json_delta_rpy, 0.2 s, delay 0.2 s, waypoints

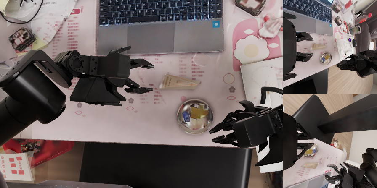R 123 -196 89, -24 77 -59, 94 34 6, 12. L 259 -22 84, -3 -65 -76, -100 7 -2, 49. Camera 153 -203 853, 8 25 -97, 2 -97 -25

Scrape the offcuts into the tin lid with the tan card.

{"right": {"position": {"x": -1.3, "y": 1.7, "z": 2.6}, "rotation": {"roll": 0.6, "pitch": -0.1, "yaw": 0.4}}, "left": {"position": {"x": -1.4, "y": -0.6, "z": 1.0}, "rotation": {"roll": -0.4, "pitch": 0.3, "yaw": -0.1}, "grip": 0.48}}
